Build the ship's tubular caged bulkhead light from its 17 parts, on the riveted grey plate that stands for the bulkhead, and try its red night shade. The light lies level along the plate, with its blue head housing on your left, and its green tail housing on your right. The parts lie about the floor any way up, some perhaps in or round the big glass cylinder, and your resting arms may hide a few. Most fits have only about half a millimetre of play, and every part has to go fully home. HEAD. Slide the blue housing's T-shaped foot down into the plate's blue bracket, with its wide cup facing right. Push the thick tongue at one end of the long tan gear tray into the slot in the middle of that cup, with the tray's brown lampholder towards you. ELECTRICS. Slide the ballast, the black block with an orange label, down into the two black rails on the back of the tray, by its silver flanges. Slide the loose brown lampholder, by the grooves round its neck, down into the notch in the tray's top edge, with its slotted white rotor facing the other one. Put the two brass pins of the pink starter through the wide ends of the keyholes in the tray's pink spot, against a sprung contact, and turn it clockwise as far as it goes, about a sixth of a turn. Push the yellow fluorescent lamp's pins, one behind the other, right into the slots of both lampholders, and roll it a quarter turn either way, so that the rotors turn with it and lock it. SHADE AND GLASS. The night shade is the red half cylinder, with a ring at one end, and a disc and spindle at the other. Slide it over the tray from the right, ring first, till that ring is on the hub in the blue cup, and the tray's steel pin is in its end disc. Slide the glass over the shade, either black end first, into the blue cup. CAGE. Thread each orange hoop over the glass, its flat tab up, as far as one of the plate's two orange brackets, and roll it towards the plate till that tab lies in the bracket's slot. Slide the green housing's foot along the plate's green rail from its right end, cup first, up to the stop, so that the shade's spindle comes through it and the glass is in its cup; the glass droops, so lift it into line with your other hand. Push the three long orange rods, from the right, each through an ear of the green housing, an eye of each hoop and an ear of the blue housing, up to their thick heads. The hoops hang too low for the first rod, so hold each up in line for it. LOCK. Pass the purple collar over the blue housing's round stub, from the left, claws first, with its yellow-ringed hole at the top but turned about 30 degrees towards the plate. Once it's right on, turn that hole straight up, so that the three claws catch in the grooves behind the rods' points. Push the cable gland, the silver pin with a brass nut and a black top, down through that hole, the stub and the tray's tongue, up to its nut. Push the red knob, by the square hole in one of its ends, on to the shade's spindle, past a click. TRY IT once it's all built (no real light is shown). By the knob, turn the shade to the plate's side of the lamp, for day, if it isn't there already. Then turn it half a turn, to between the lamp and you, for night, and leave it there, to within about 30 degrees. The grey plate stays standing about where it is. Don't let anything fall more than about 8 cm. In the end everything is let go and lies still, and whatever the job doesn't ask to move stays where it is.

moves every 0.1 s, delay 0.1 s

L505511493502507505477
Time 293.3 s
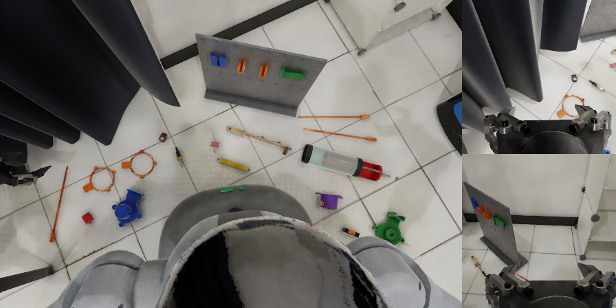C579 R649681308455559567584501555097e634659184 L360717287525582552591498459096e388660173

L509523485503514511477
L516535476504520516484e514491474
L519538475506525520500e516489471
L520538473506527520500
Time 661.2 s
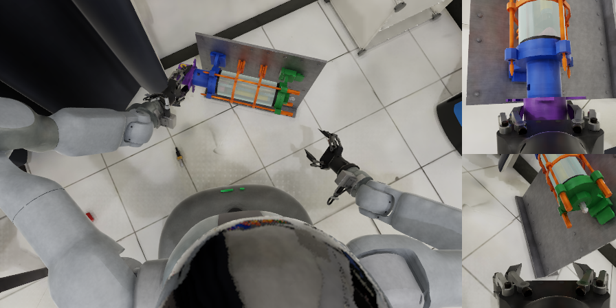C579 R570749311460562568542447573083e650638225 L467738366544546577490588454068e396626282

L512500496
L510500496
L510500496
L509500496
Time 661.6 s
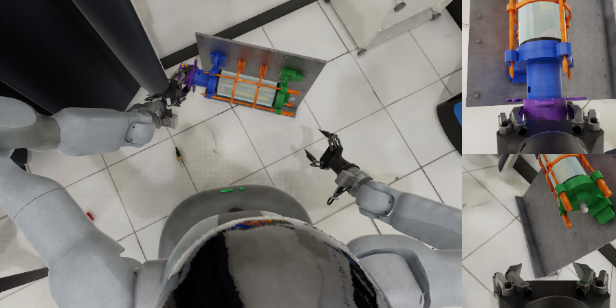C579 R570749311460562568542447573083e650638225 L468738366544546578490588454068e396626283

L509500496
L509500496
L504500498
L504500498
L504500498
L504500498
L503500498
L503500498
L503500498
L503500498
L503500499
L503500499
L503500498
L502500498500500500490
L501500498500498500490
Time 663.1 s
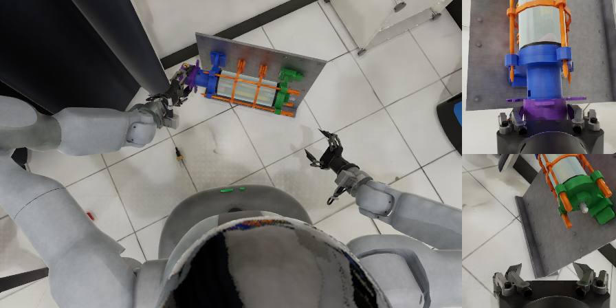C579 R570749311460562568542447573083e650638225 L469738366545546577490588454068e396626283

L501500498498498501490
L501500498496498502490
L502500498494499502490
L503501498494500502490
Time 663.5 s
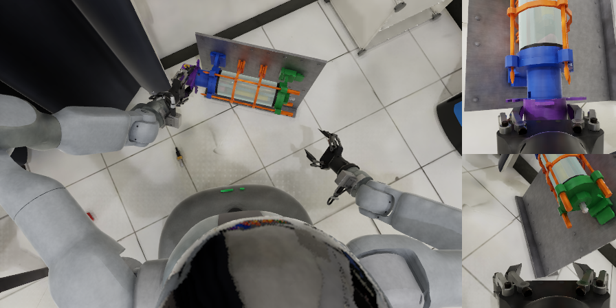C579 R570749311460562568542447573083e650638225 L470738365542550576490585449068e397624283

L504501497494500502490
L504501497493500502490
L505500497493501501490
L507500497495501501490
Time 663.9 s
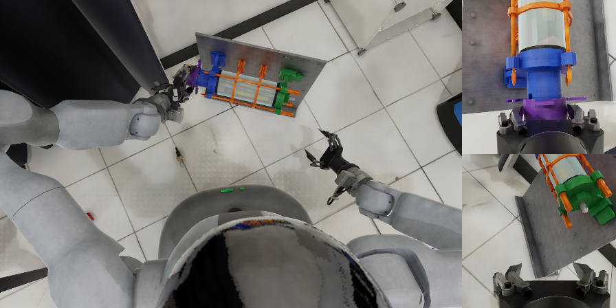C579 R570749311460562568542447573083e650638225 L470738365540557572488581442068e398621284

L506500497
L505500497e498502499
L504500498e497503498
L504500498
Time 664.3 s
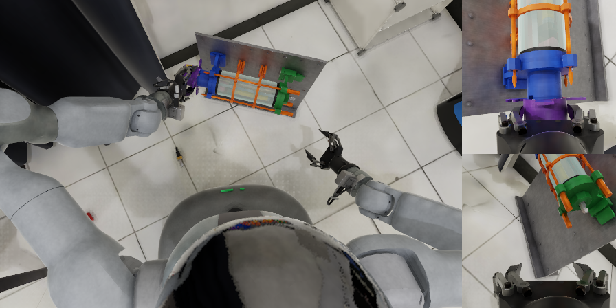C579 R570749311460562568542447573083e650638225 L471738365540560570487579440068e398620284

L504500498
L504500498
L504500498
L504500498
L504500498
L504500498
L503500498
L503500498
L504500498
L505500498502500499490
L506499497504500498490
L508499497505501497490
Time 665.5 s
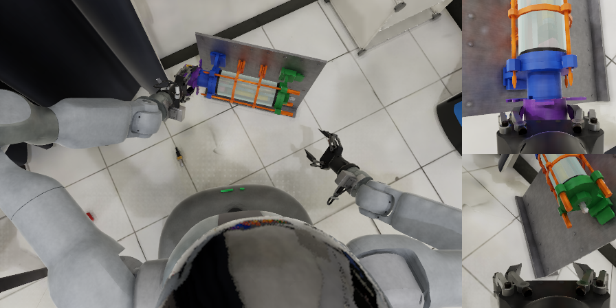C579 R570749311460562568542447573083e650638225 L471738365539558571487580441068e398621284

L509500497505501497490
L511500496505501498490
L512499496504501498490
L512500496503501498490
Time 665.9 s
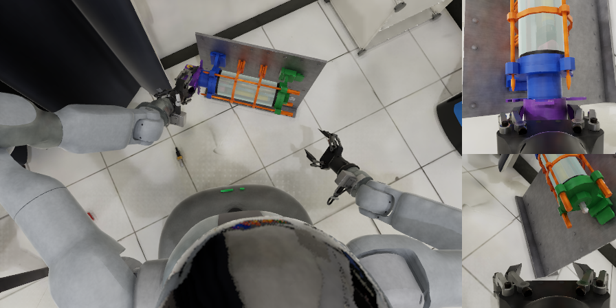C579 R570749311460562568542447573083e650638225 L472738365540552576489585448068e398625284

L512500496503501498490
L513500496502502498490
L514500495
L506500498
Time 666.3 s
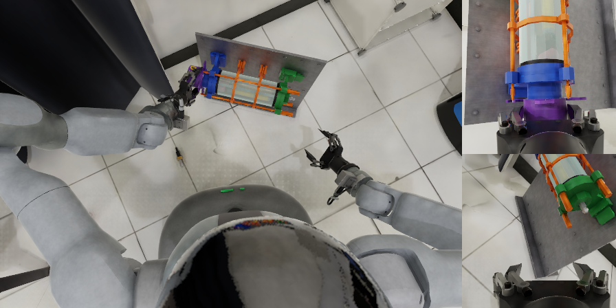C579 R570749311460562568542447573083e650638225 L476738364542548577490587451068e398627285

hold
Le497504498
Le497504497
hold
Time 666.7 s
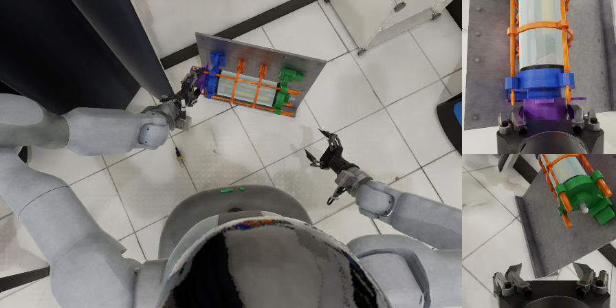C579 R570749311460562568542447573083e650638225 L477738364543548577490587451068e398628285

L498500500
L498500500
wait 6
L500500499
L502500499
L504500498
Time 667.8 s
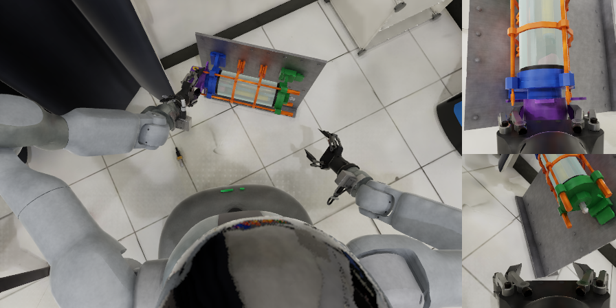C579 R570749311460562568542447573083e650638225 L477738364543548577490587451068e398628285

L506500498
L507500497
L507500497
L507500498
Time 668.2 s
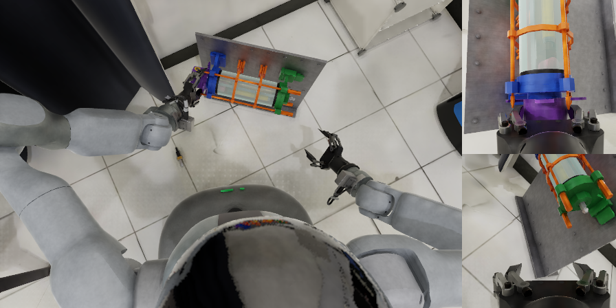C579 R570749311460562568542447573083e650638225 L479738363542548577490587451068e399629285

L506500498
L503500498
hold
hold
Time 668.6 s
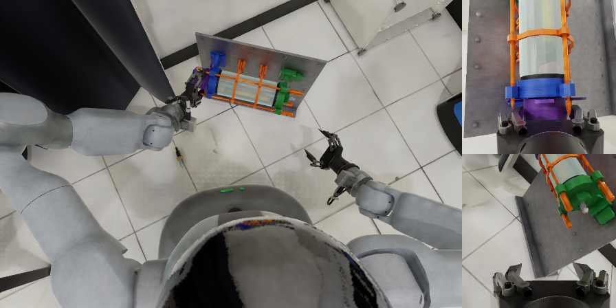C579 R570749311460562568542447573083e650638225 L480738363542548577490587451068e399629286

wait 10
L502500499
L503500499
L504500498
L504500498
L503500499
L503500499
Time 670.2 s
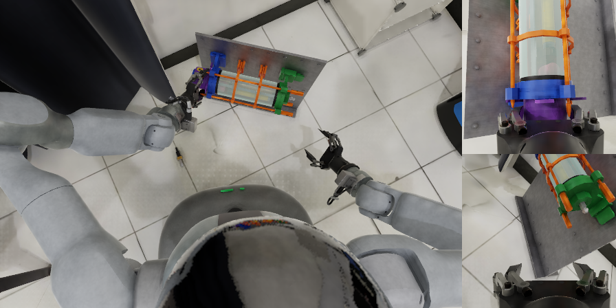C579 R570749311460562568542447573083e650638225 L481738363542548577490587451068e400629286

L503500499
L503500499
L503500499
L503500499
L503500499
L503500499
L503500499
L503500499
L503500499
L503500499
L503500499
R502492507498497506460 L502500499
R504485514496494513460 L501500499
R512477526495490518460 L501500499501500500514
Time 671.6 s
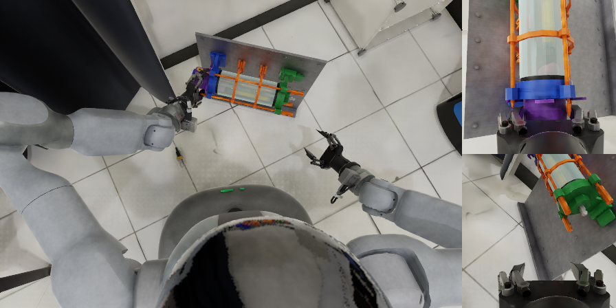C579 R569747312453560565545453576063e650636227 L481738363542548577490587451068e400629286

R514472530494488523460 L501500499501500500511
R518469538494488524460 L498500500500500500509
R516469538493488525471 L490500504
R509464542493489530488e480603483 L486501505
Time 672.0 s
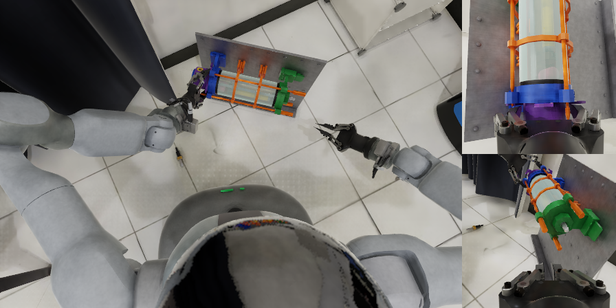C579 R573735323423547543539480590000e648642229 L482738362544547577491587452077e399630286

R503460545492488534500e468610512 L483501507
R487466543493489531500e464596532 L482501508
R473472540494491527500e464575544 L484501508
R469489527497497514500 L487501506
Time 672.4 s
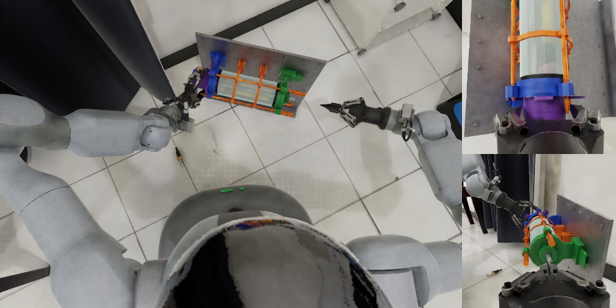C579 R572723336406522528529501596000e641668230 L480738362544547576491587451077e398629285

R473503511499500503500 L489501506
R484502503 L490501506501499502460
R492498500 L490501505501499501460
R498500500 L490502505500498501460
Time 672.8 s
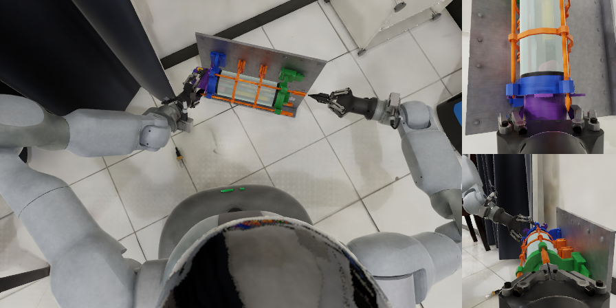C579 R564722341405516526528505596000e635677236 L479738363544547576491587452068e398629285

R498500500 L491502505500498501460
L493501504500499501460
L493501504
L493501504
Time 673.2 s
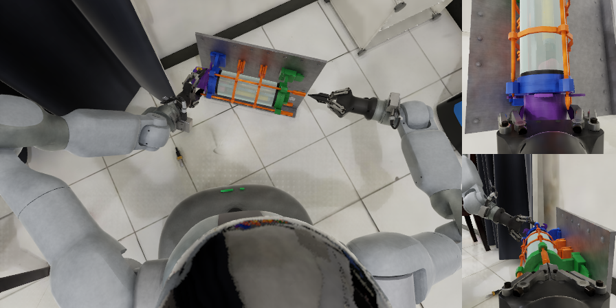C579 R564722341405516526528505596000e635677236 L479738363544547576491587452068e398629284

L493501504
L493501503
L493501503
L494501504
L494501503
L494501503
L494502503
L494501503
L494501503
L494501503
L494501503
L494501503
L494501503
L494501503
L494501503
R499500501 L495501503
R497500501 L496501503
R497500501 L497501503
R496501500 L498501502
R496501501 L499501502
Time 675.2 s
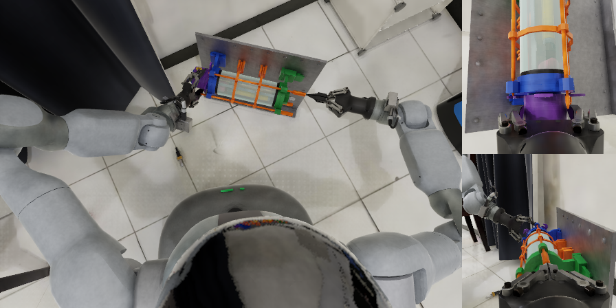C579 R562722341405516526527505596000e635677237 L478738363544547576491587452068e398629284

R496500501 L499501502
R495499501 L499501502
R494500501 L499501502
R493500501 L499501502
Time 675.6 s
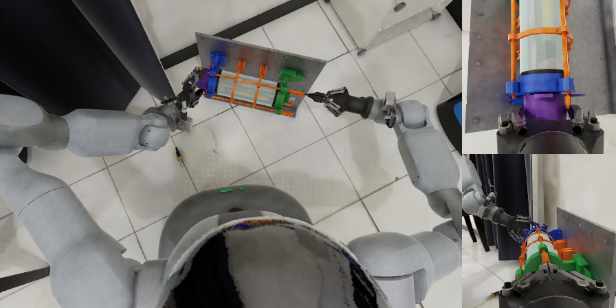C579 R561722342405516527528505596000e635678237 L478738363543547577491587452068e398629284

R493500502 L499501502
R494499502 L499501502
R494500501e501498504 L499501502
R495500501e501497504 L499501502
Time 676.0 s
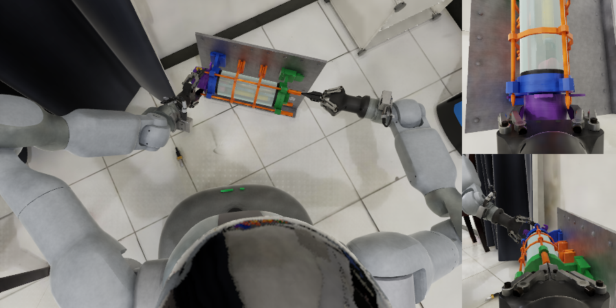C579 R558722342405516527528505596000e634678237 L478738363543547577491587452068e398629284

R495500500 L499501502
R494498500 L499501502
R493498500 L499501502
R494498499 L499501502
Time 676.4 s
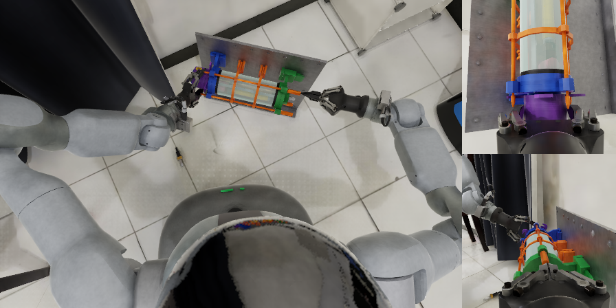C579 R558723343405516527528505596000e635677238 L478738363543547577491587452068e398629284

R494498499
R494498499
R495498499
R495498499
R495498499
R495498499
R495498499
R495498499
R495498499
R495498499
R495498499
R495498499
R496498499 L500501502505500500490
R496497498 L500500502510500498490
R497497498 L501500502513500497490
R498498498 L500500502513500497490
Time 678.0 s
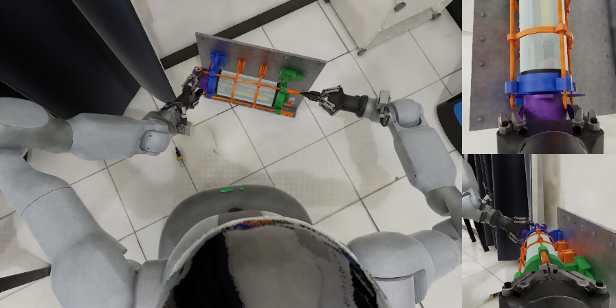C579 R557723343405516527528505596000e635677238 L478737363544539581492592460068e398633284

R498498499 L501500502511500497490
R497498499 L501500502509499498490
R497498499 L502501502505500499490
R497498499 L503501501
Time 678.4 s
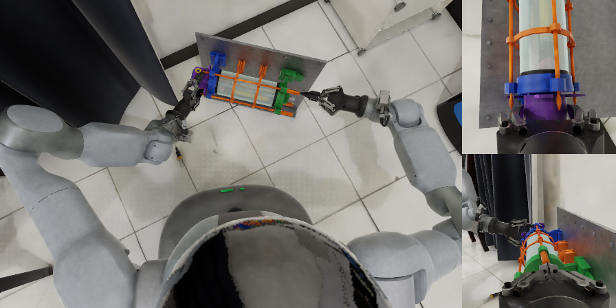C579 R557723343405516527528505596000e635677238 L478737363544525586496597474068e399642284

R496498499 L503501501
R496498499 L504501501
R496498499 L505501501
R496498499 L506501500
R496498499 L506501500
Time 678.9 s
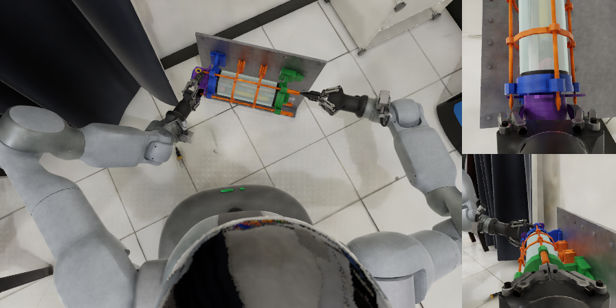C579 R557723343405516527528505596000e635677238 L478737363544524586496597476068e400643284

R496498499 L506501500
R496498499 L505501500
R496498499 L505501500
R496498499 L506501500
R496498499 L506501500
R496498499 L505501500
R496498499 L505501500
R496498499 L506501500
R496498499 L506501500
R496498499 L505501500
R496498499 L505501500
R496498499 L506501500
R496498499 L505501499
R496498499 L505501499498500500490
R496498499 L505501498496500501490
R496498499 L505501498495501501490
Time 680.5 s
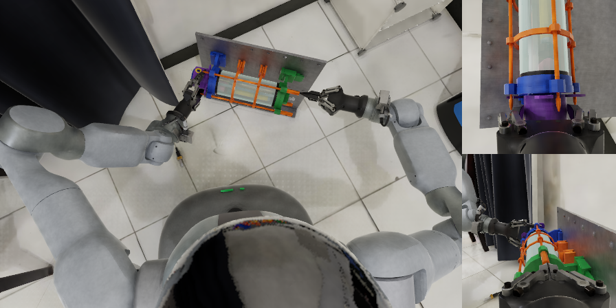C579 R557723343405516527528505596000e635677238 L479737363544525586495597474068e400642284

R496498499 L504501498496501501490
R496498499 L503501498497501500490
R496498499 L503501499
R496498499 L503501499
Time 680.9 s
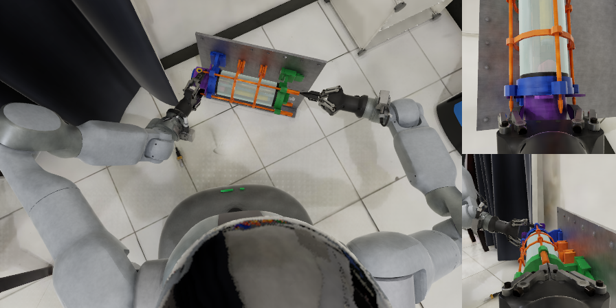C579 R557723343405516527528505596000e635677238 L479737363544529585495595470068e399640285

R496498499 L503500499
R496498499 L503500499
R496498499 L503501499
R496498499 L503501499
R496498499 L503501499
R496498499 L503501499
R496498499 L503501499
R496498499 L503501499
R496498499 L503500499
R496498499 L503501499
R496498499 L503501499
R496498499 L503500499503500499490
R496498499 L503500499507500498490
R496498499 L503500499510501497490
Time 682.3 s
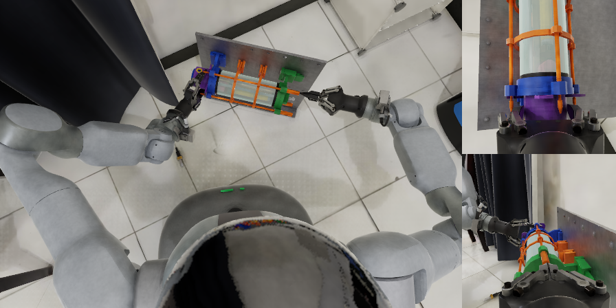C579 R557723343405516527528505596000e635677238 L479737363544526586495596473068e400642284

R496498499 L503500499512501496490
R496498499 L503500499512501496490
R496498499 L503500500512501497490
R496498499 L503499499512501497490
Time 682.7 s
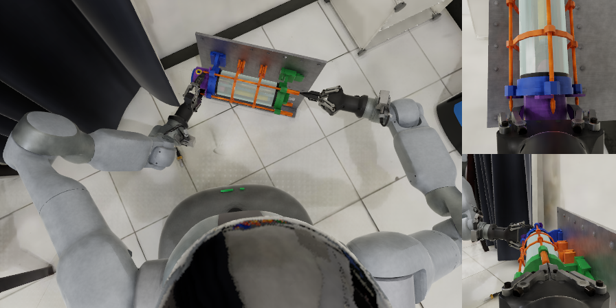C579 R557723343405516527528505596000e635677238 L479737363545509589499599490068e402652284

R496498499 L503500499512500496490
R496498499 L503500499509500497490
R496498499 L503500500507501498490e501521491
R496498499 L503500499505501498490e498517490
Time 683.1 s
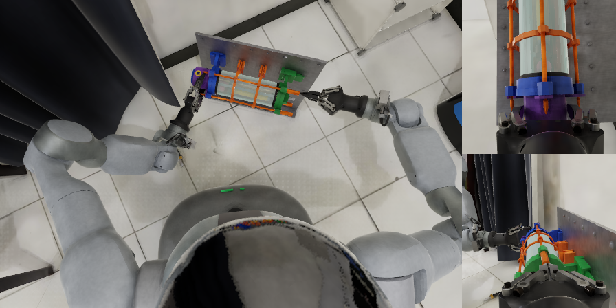C579 R557723343405516527528505596000e635677238 L479737363544494589503600505068e405661282

R496498499 L502500499504501498490
R496498499 L502500499
R496498499 L502500499
R496498499 L502500498
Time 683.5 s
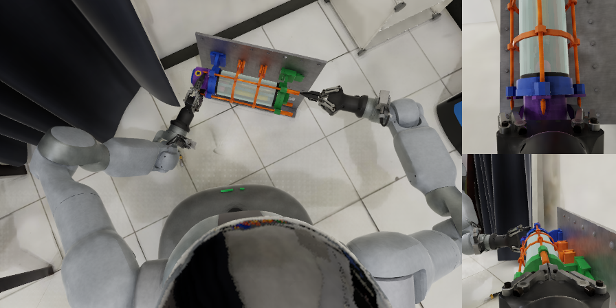C579 R557723343405516527528505596000e635677238 L479737363545489589504599510069e406665280

R496498499 L502500498
R496498499 L502500499
R496498499 L502500499
R496498499 L502500499
R496498499 L502500499
R496498499 L502500499
R496498499 L502500499
R496498499 L502500499
R496498499
R496498499
R506497497 L501500499500500500514
R517496494 L500500500500500500510
R534502490501502497500 L495501491500500500508
